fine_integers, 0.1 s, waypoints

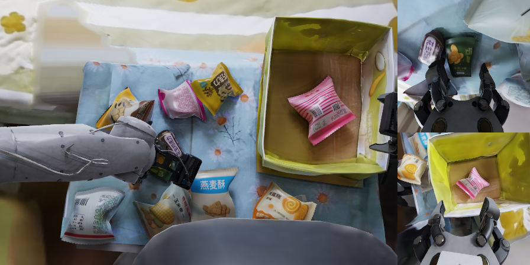R 379 -292 187, 11 63 -76, 98 -17 0, 86. L 290 157 12, 1 -3 -100, -94 33 -2, 73. Camera 198 33 1054, 16 1 -99, 7 -100 0
37867,-29195,18744,-19912,-16700,-7290,8561,29015,15735,1240,18111,-25545,463,7289

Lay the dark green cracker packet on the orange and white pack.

37846,-29108,18809,-19928,-16728,-7281,8560,28996,15696,1211,18083,-25549,495,6392
